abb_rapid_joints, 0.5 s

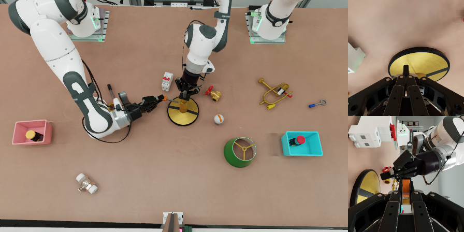R joints 13 59 8 -88 76 91 123, 469 -62 106, -49 87 0, -1 0 100, 13. L joints 79 -48 -133 -118 -80 163 -146, 431 43 45, 35 -22 -91, 51 86 -1, 0. Camera 889 6 1027, -34 -1 -94, -1 100 0
T_ROB_R: MoveAbsJ [12.6,59.2,8.5,-87.5,76.2,90.7,122.9], vmax, fine, tool0;
T_ROB_R: g_MoveTo 12.8;
T_ROB_L: MoveAbsJ [78.7,-48.1,-133.3,-117.7,-80.5,163.1,-146.0], vmax, fine, tool0;
T_ROB_L: g_MoveTo 0.0;

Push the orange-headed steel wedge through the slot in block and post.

T_ROB_R: g_MoveTo 0.0;
T_ROB_L: MoveAbsJ [78.2,-49.3,-132.7,-117.3,-81.6,162.7,-145.5], vmax, fine, tool0;
T_ROB_L: g_MoveTo 0.3;
